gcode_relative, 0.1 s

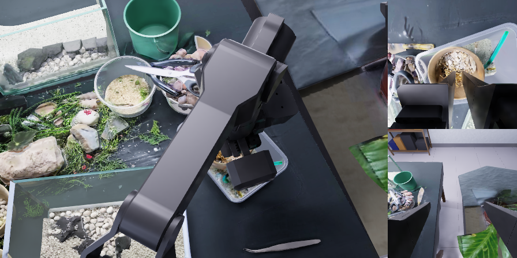R 355 -307 281, 77 0 -64, -1 -100 0, 86. L 338 -57 84, 14 -8 -99, -99 4 -14, 10. Camera 90 96 718, 40 -15 -91, -35 -94 0

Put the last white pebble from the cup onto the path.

T2 G91 G1 X0.3 Y0.0 Z-5.4 A0.2 B0.2 C0.1 S10.8
